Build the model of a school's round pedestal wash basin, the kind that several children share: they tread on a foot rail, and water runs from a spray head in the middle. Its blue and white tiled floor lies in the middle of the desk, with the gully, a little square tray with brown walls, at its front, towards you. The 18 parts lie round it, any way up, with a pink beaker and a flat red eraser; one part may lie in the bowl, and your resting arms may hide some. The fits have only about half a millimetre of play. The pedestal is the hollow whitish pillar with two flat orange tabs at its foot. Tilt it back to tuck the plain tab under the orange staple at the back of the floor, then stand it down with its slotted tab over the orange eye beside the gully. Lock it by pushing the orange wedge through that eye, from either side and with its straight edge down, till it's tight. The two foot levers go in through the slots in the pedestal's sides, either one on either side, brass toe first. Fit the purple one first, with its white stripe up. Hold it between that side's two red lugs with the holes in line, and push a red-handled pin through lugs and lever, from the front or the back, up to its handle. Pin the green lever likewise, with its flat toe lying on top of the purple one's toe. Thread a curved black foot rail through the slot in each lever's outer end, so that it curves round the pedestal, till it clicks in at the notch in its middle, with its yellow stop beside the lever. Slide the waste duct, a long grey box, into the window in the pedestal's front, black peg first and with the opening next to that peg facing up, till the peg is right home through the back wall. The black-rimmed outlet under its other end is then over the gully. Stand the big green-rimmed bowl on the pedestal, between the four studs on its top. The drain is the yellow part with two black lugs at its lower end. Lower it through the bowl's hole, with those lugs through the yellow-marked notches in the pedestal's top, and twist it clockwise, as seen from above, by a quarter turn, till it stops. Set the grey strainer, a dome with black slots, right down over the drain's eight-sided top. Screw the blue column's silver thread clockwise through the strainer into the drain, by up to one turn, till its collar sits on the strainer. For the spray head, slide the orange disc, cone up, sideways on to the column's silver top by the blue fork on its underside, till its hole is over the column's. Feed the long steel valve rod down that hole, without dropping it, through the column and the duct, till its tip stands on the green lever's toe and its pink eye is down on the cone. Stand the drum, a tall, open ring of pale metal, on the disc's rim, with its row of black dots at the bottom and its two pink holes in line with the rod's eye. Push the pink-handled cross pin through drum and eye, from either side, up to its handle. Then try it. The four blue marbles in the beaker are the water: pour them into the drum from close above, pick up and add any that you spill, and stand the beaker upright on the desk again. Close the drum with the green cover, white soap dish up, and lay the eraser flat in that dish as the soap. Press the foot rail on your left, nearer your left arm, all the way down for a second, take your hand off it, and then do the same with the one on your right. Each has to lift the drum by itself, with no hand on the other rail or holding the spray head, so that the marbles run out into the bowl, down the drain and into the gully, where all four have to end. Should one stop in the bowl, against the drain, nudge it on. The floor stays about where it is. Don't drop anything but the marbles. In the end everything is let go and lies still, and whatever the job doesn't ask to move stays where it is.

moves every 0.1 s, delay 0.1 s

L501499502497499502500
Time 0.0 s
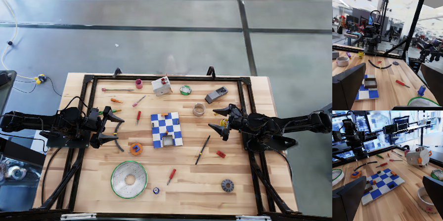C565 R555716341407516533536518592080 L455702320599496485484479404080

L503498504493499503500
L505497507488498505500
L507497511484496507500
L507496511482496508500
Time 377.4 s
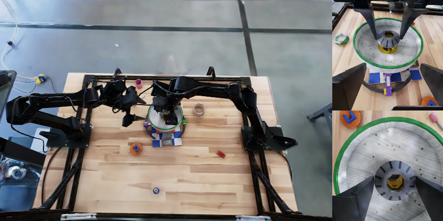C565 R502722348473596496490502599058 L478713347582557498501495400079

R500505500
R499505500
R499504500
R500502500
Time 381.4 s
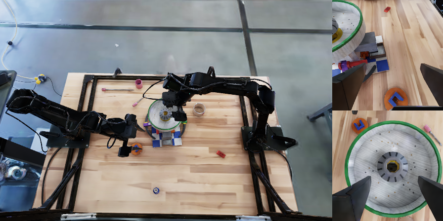C565 R507715349457590491484503599066 L477723313578563494490503401079

R505499501498498506500 L502504485
R505499501498498506500 L502504485500501501500
R504499501498498506500 L502502486
R504500502498498506500 L502502486500501501500
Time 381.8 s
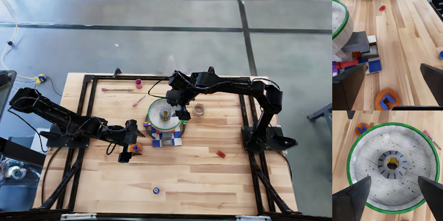C565 R509714350450585488481503598066 L477725307577564493488503401079

R504500502498498505513 L502503486
R505500502498499506513 L503503486500501501500
R505499501499499506509 L503504486
R504499502499498506500 L503503485500501500500
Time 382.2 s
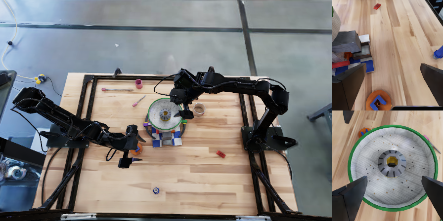C565 R511714351443581485480504598078 L478726301576565492487503401079

R504499502498498506500 L502503485500502500500
R505499501498498506500 L503502486
R505500501498499506500 L503503486500501501461
R505500502499499506500 L503503486500500501461
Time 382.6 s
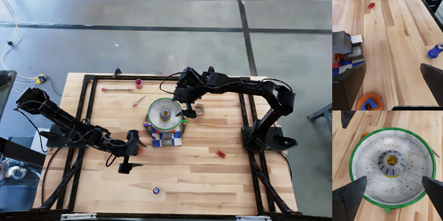C565 R513713351437575482477504597078 L479728296575565491485503401068

R504499502499498506500 L503502485500501501473
R504499501498498506500 L503503486500501501492
R505499501498498506500 L503503485
R505499502499499506500 L502503486
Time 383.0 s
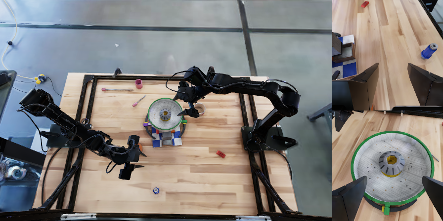C565 R514713352431569479475504597078 L479729290574566490484503401041

R505499502499498506500 L503503486
R505499502499498506500 L503504486500501501500
R506500501498498507500 L503503486
R506499501499498507500 L503503486
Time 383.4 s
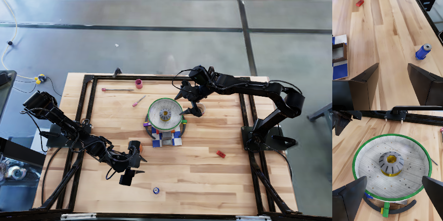C565 R516712352425562477472503596078 L480731284574567489483503401041

R506499501499498507500 L503504485499501500500
R504499501499499505500 L503503489
R505499501499499506500 L503502490500501501500
R507500502499498507500 L503503487
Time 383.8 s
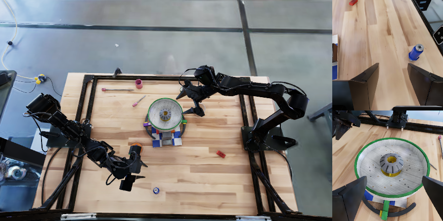C565 R518712353421555475470501595078 L481732279573567488482502402041

R507500502499498508500 L503504486
R507499501499498507500 L502504487
R505499501499499505500 L502502491
R504500501499499505500 L502502492499501501500
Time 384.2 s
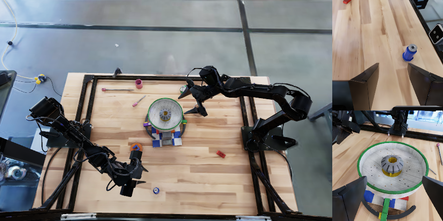C565 R521711353416547472468500595078 L481734274573568488482502402041

R505501501499499505500 L502503491
R505501501498498505500 L502503490
R505500501499498505500 L501504491
R504500500499499504500 L501502494
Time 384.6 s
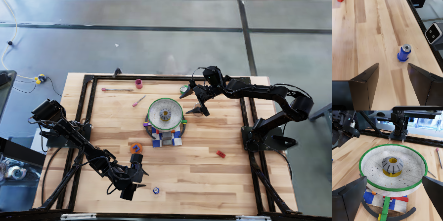C565 R523711354414540470466499594078 L482736271572569487481501402041

R503502500499500503500 L501501495
R502501501499500503500 L502502494
R502502501499499503500 L502502493500501501500
R502502501499499503500 L501502495
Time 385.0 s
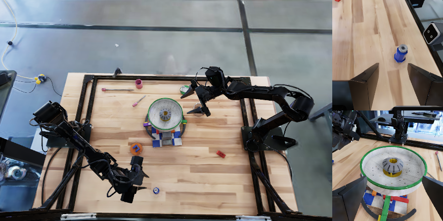C565 R524712354412536469466498594078 L482736269572569487481501402041

R502502501499499503500 L501502496
R502502501 L501501496
L501501496
L501501496
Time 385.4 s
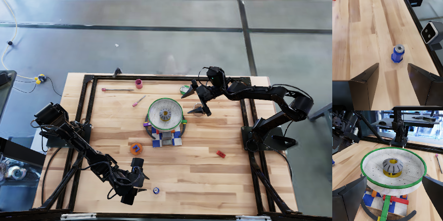C565 R524712354411533468465498594078 L483737267571569486480501402041

L501502496
L501501495
L501501495
L501501495
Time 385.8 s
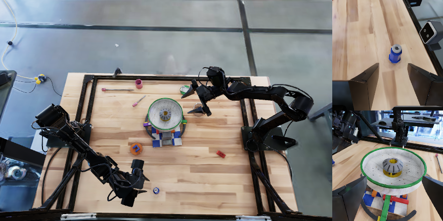C565 R524712354411533468465498594078 L483738265571569487480501402041

L501502496
L502501496500500501500
L501502497
L501500498
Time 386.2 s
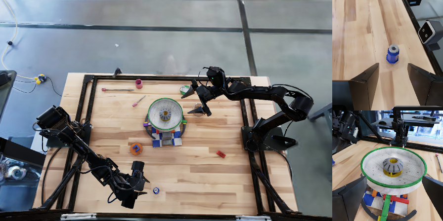C565 R524712354411533468465498594078 L483739264570570487480502402041

hold
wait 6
L501500500500504500500
L501500502500507500500
L502500503500513500500
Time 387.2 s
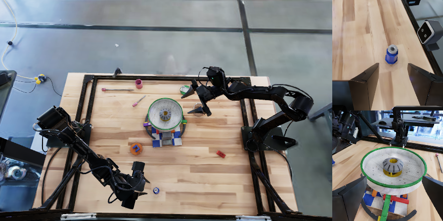C565 R524712354411533468465498594078 L483739264570570483476501403041

L503500504501517500500
L503501505501519500500
L502500504501520499500
L503500504500520499500
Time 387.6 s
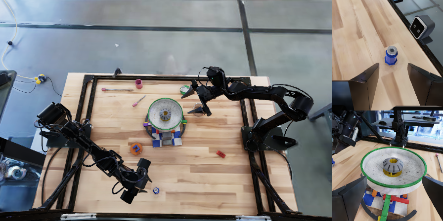C565 R524712354411533468465498594078 L485739265563570467453501412041

L502500504500520500500
L503499506501519500500
L502500505501520500500
L502500504500518500500
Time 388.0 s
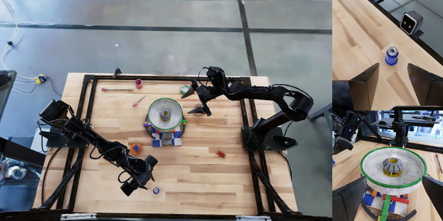C565 R524712354411533468465498594078 L486739267552570452431501427041

L502500504500516500500
L501501503501513500500
L502500503501512499500
L502500503500513499500
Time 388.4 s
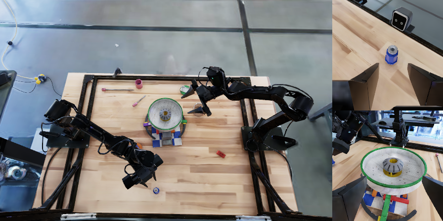C565 R524712354411533468465498594078 L487739269542570443418501442041

L501500503500512500500
L501500502500507500500
hold
hold
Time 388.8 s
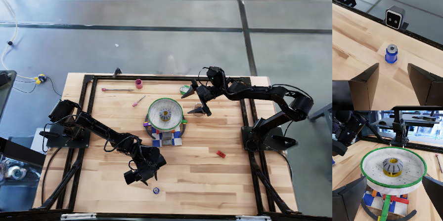C565 R524712354411533468465498594078 L487739270536570438413502452041

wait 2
L501503497
L503505495
L505509491
L507511490
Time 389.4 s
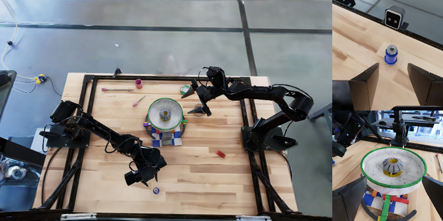C565 R524712354411533468465498594078 L488741268535570438412501452041

L507511490
L505511490
L505509492
L505509493
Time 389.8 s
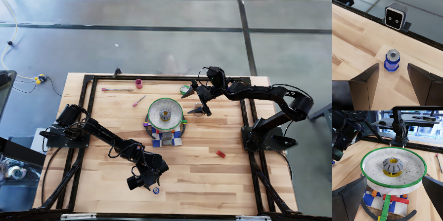C565 R524712354411533468465498594078 L490745263535570438412502452041

L503504496
L502504497
L502505496
L502504497
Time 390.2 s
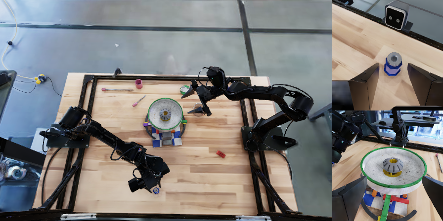C565 R524712354411533468465498594078 L491747262535570438412502452041

L502503498
L502503497
L501504497
L502503498
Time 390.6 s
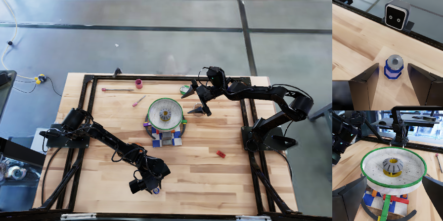C565 R524712354411533468465498594078 L492749261535570438412502452041

L502503498
L502502498
L501501499500500500460
L500500500500500500460
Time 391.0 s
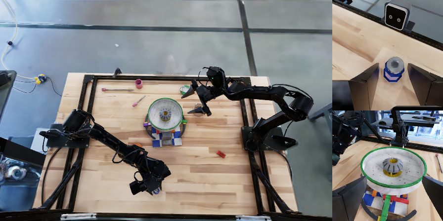C565 R524712354411533468465498594078 L492749260535570438412502452028

L500501501500500500473
L500500501500500500479
L500501501500500500479
L500501500500500500479
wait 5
L499495500
L501488501
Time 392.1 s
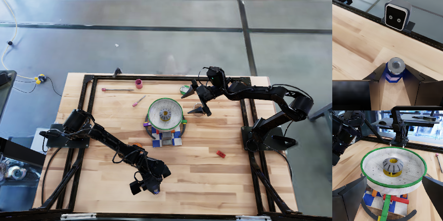C565 R524712354411533468465498594078 L492749260535570438412501452022

L500476504500498500490
L500466508500496499490
L499467517499491499490
L499472525499486500490
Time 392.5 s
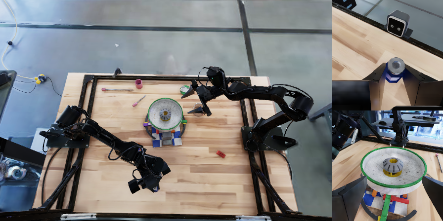C565 R524712354411533468465498594078 L492738263539570440415502447022

L499476532499482500490
L499477533500481500490
L499480533500481500490
L500480533500481500490
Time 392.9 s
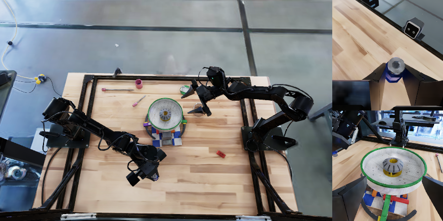C565 R524712354411533468465498594078 L492729276553570452431502427022

L500482532499480500490
L500482532499480500490
L501485532500480500490
L501485531500480500490
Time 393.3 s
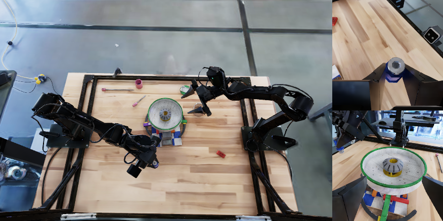C565 R524712354411533468465498594078 L493723289564570468454501411022

L502484531500480500490
L502485531499480500490
L503485530499480499490
L503486529500480499490
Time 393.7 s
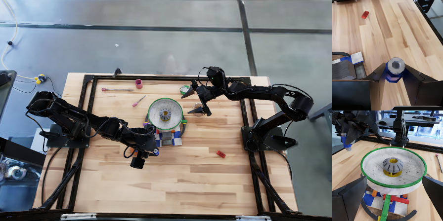C565 R524712354411533468465498594078 L494718302570570486480501402022

L503485529500480499490
L503486529500480500490
L503485530499480500490
L504486530499480499490
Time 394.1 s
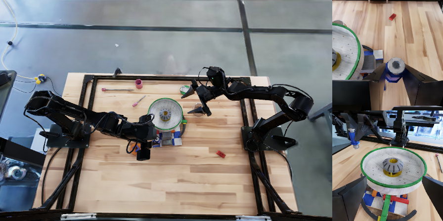C565 R524712354411533468465498594078 L495712313571570507507502400022

L504487529499481499490
L504487529500480499490
L504488529500480499490
L504489529500480499490
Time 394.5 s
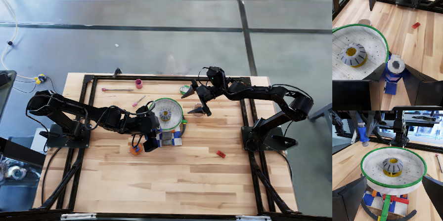C565 R524712354411533468465498594078 L497708325567569526534502406022

L505490530500480499490
L506491529500480499490
L507493529500481499490
L507495528499481499490
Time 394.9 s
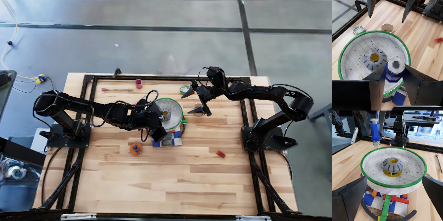C565 R524712354411533468465498594078 L500705337558569543559502419022

L505496517499489500490
L504499514500491500490
L505500515500490500490
L504499514500491499490
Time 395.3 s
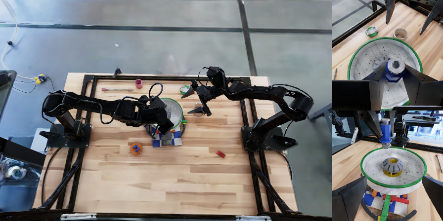C565 R524712354411533468465498594078 L502705345550569552571502430022

L504500511499493499490
L504503509500495500490
L503503507500496500490
L501503504
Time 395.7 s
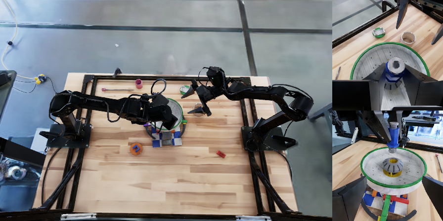C565 R524712354411533468465498594078 L503706349545569556577502436022

L501504501
L501505501
L501504500
L501503500
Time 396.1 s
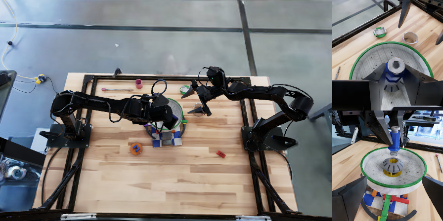C565 R524712354411533468465498594078 L503708349545569556577501436022

L501504500
L501505500
L500504499
hold
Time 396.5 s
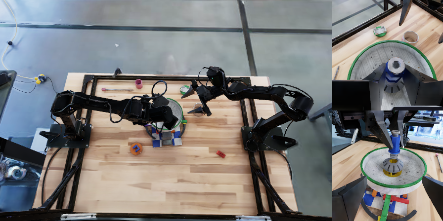C565 R524712354411533468465498594079 L503710349545569556577501436022

hold
L501498500
hold
L501498499
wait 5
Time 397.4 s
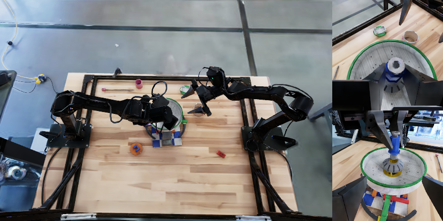C565 R524712354411533468465498594079 L503710349545569556577501436022

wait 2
L500502500499498500490
L500504500
L500505500
L500505500
L500506500
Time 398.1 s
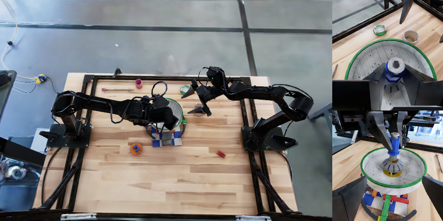C565 R524712354411533468465498594079 L503711349545570556578500437022

L499507500
L499505500
L500504501
L500504500
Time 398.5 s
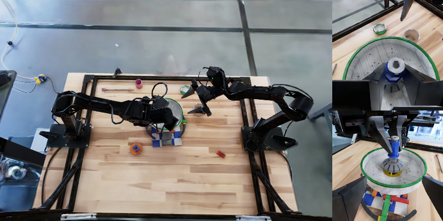C565 R524712354411533468465498594079 L503713349545570556578500437022

L499506500
L499505500
L500505500
L500505500
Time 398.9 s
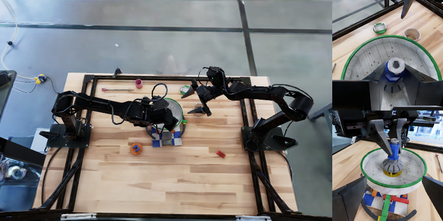C565 R524712354411533468465498594079 L503714349545570556578500438022

L499506500
L499505501
L499503500
L500500500
